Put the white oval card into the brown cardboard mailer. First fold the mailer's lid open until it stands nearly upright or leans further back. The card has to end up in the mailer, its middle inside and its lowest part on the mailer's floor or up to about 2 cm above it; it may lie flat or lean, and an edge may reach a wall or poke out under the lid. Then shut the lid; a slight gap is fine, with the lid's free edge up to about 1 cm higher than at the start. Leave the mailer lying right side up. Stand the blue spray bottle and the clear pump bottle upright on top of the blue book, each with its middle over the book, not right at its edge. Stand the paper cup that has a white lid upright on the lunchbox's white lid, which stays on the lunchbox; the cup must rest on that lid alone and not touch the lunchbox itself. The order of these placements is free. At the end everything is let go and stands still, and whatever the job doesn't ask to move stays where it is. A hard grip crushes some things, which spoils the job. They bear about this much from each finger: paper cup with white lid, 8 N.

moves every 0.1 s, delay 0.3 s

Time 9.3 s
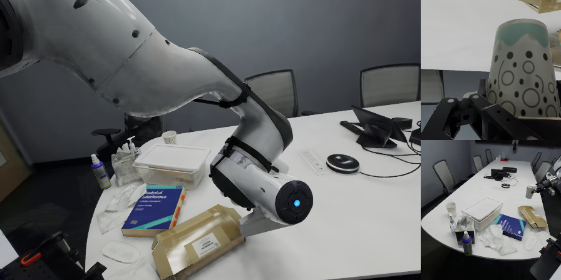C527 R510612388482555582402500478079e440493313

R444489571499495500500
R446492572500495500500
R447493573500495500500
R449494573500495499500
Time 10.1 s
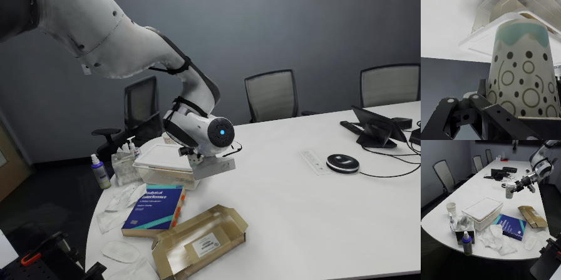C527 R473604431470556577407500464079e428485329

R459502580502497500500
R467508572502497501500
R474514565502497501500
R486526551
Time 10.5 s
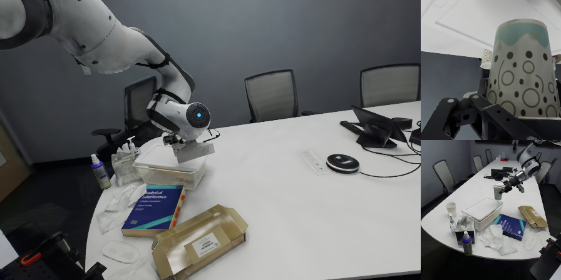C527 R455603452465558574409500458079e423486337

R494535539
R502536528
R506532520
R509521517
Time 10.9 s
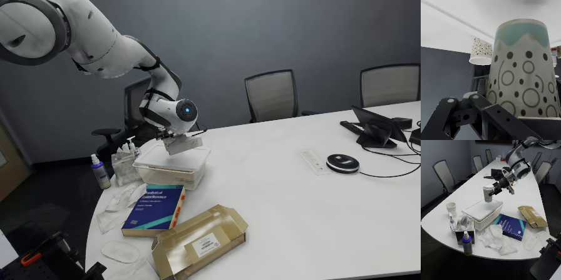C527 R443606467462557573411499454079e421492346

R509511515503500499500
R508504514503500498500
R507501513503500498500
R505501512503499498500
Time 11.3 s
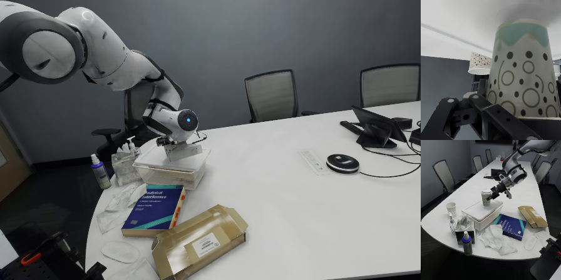C527 R442614469462557572411497455079e422498349

R505501512503499498500
R504503510502499498500
R502504507
R501504504
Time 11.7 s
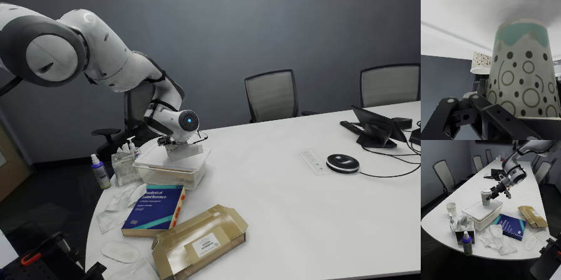C527 R443614471462557573410498456079e423500350

R500502502
hold
hold
R500498498
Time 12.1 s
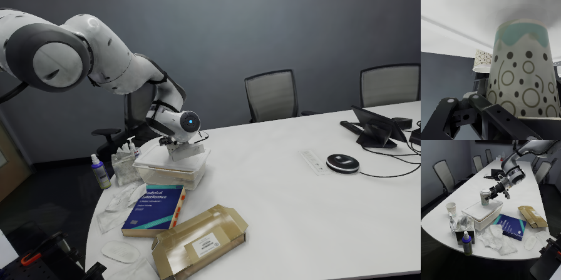C527 R444615473463556574411500455079e423502351

R499499498
R499499498
R499499498
R499499498
R499499498
R499499498
R499499498
R499499498
R499499498
R499499498
R499499498
R499499498
R499503498
R499507498
R500511498
R500514499
R501516500
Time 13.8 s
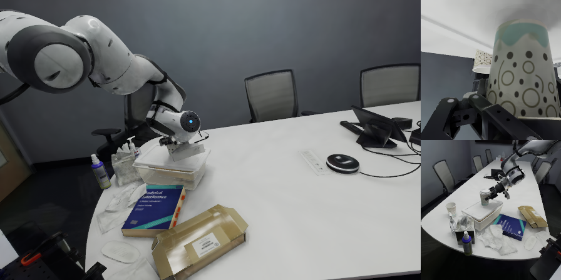C527 R444616473463556574411500455079e423502351

R502518501
R502516502501500500509
R503513503502500500509
R504509505502500499507
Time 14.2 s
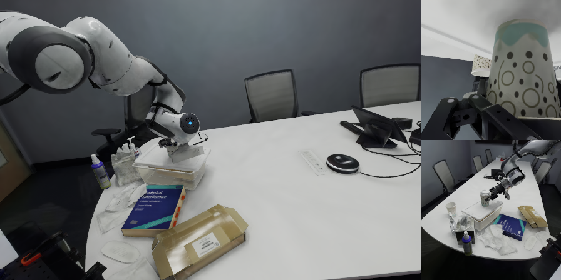C527 R443618472462557573411499455079e423503351

R505506505
R509505498
R513505491
R516504483
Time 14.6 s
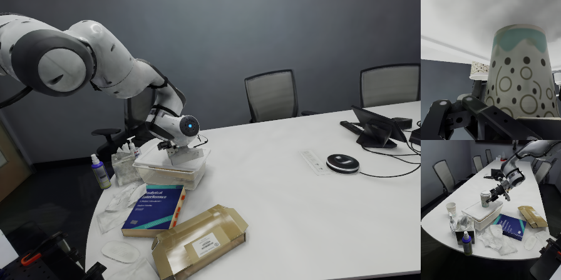C527 R443620471462557573411498455088e424504351

R517503476
R519499469
R520493463
R529485462497506500500
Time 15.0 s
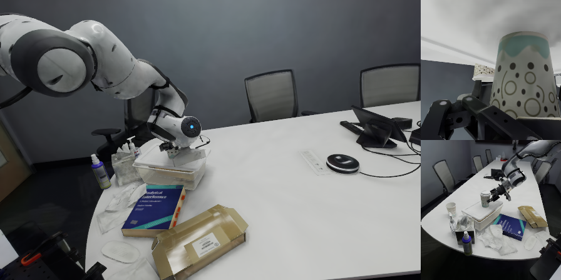C527 R446621469464558573410500456088e425504350

R537480463491513498500
R546477468485521495500
R551475473480527494500
R550476475478530494500
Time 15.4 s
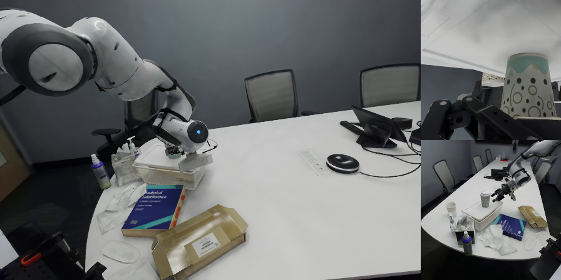C527 R455622460468560574409500460088e427501346

R548479474476531494500
R543485469476531494500
R539489464477532494500
R533494454477532494500
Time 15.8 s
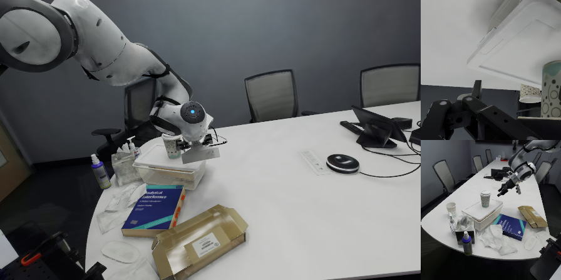C527 R474615452491574566401502485088e422493346

R528497446477532494500
R517501438477533493500
R509504432477533493500
R494509433477533492500
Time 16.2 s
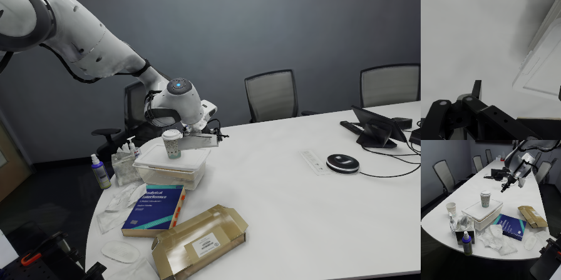C527 R487612443516588545402510514088e409489353

R485514435477533493500
R476518441476533492500
R471519446476533491500
R465520451475533490500
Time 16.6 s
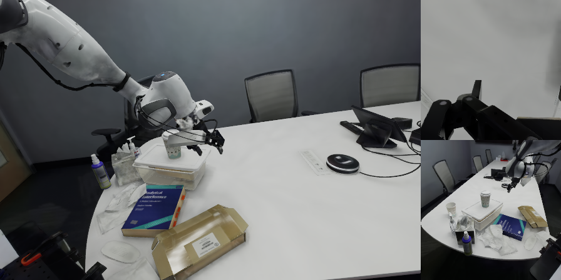C527 R491611424533593516412524541088e392488360

R461520454474533489500
R463522457474532488500
R466524460474531488500
R477530466478525489482
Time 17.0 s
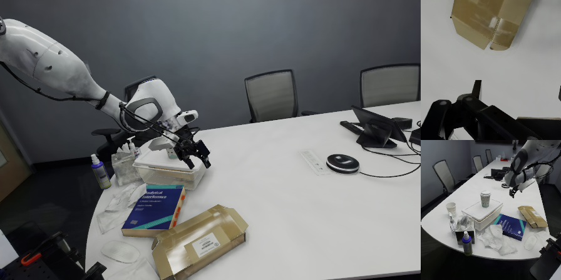C527 R480616408537591482430540559088e371496368

R485535471482520491482
R496539475488513493485
R500543479493508496495
R502538485496505499500
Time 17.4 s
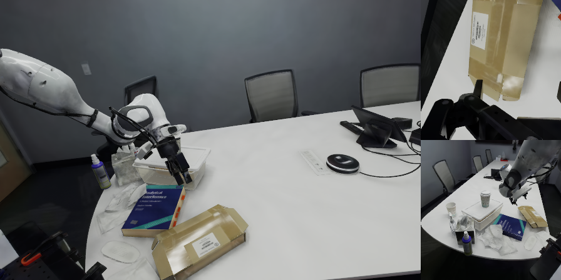C527 R467624396536580452453560565080e357509373

R503533491498504500500
R504523499
R503515503
R501511505
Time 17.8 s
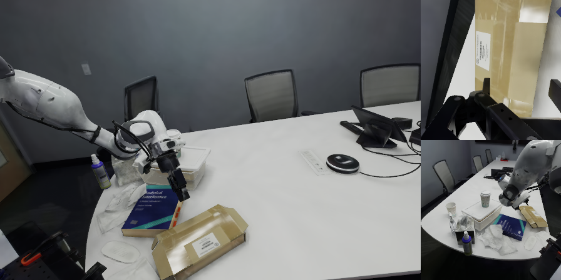C527 R466634389536574443461568562070e356518375

R500510505
R500510504
R500510503
R500509502
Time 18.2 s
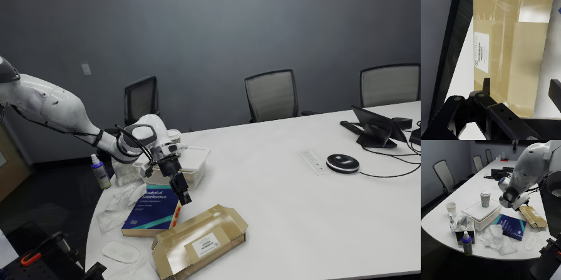C527 R467636388536573442461568562070e358521376

R500506501
R500503500
hold
R498500500
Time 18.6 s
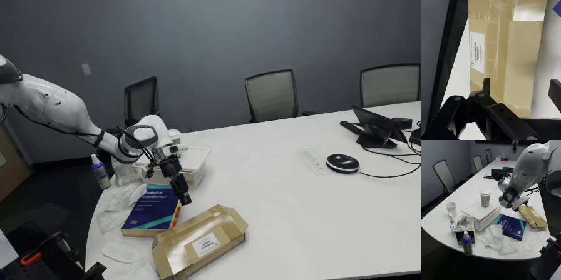C527 R467638389535574443462567563070e359521376

R497499499
R497499499
R498499498
R498499499
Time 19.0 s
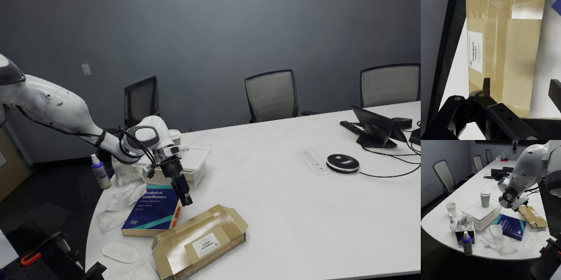C527 R467639389535574443462567564070e360522376

R498498499
R499498500
hold
hold
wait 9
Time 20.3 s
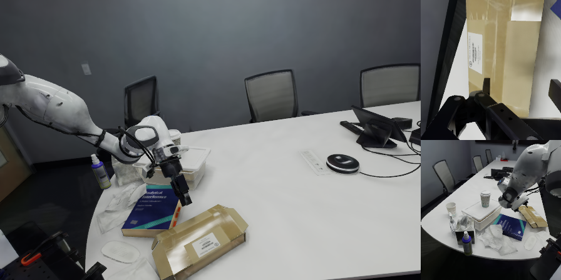C527 R467639389534574442462567563070e360522376

hold
R502510495
R505520490
R509534484
R513546480
R518548479
R520545480
R521533481
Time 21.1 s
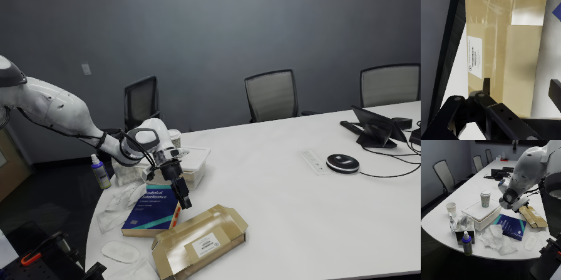C527 R467642386533574441462568563070e361524377

R521523482
R517502489500498499500
R512485494498498498500
R507473498493497496500
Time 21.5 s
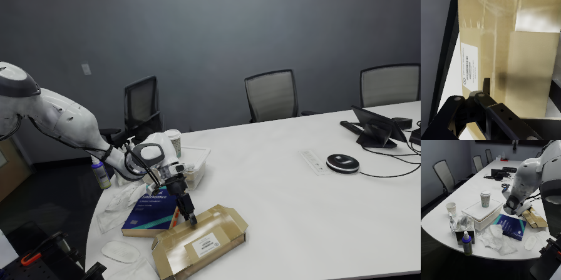C527 R471652378534573440463569562070e365529378

R504466499489497494500
R499463499487498493460
R498464501487498492460
R500467500487498492460
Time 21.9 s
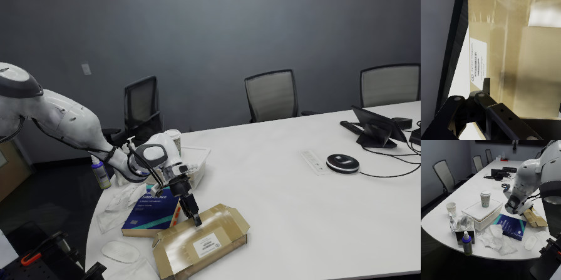C527 R475649376536570438465571561070e365530378

R503469499488499493460
R508473496489499494460
R511475493491499494463
R514479490494498496474
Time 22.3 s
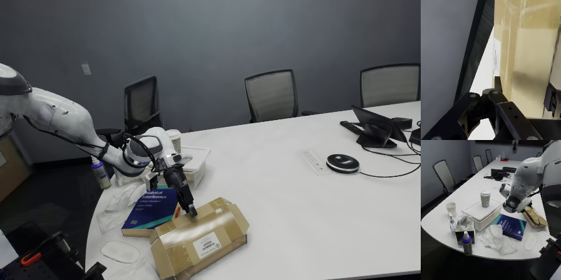C527 R473638377540561431469580552042e359529377

R515481487497498498483
R515483483503498502491
R513486482510498506493
R513486479518497511495
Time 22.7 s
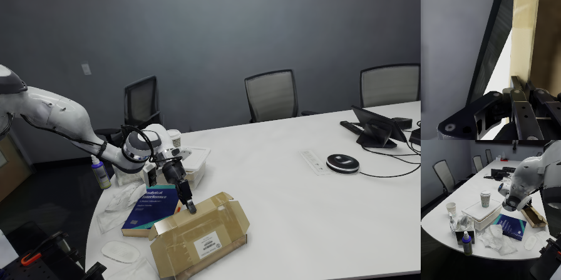C527 R474631375542554427473584547008e358528377

R512484477524498516495
R511484474529498519500
R511485473531498521496
R510487472533498522496
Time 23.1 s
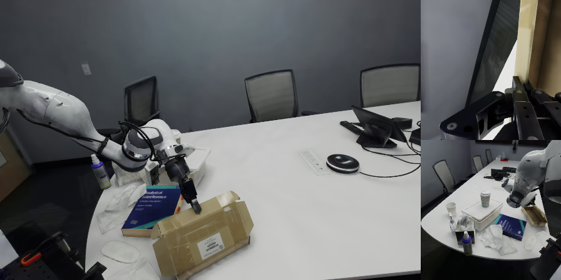C527 R480626369542559431472581552004e359522376

R509489474534498522496
R508493477535497522496
R507496480535496521496
R507498484534496519496
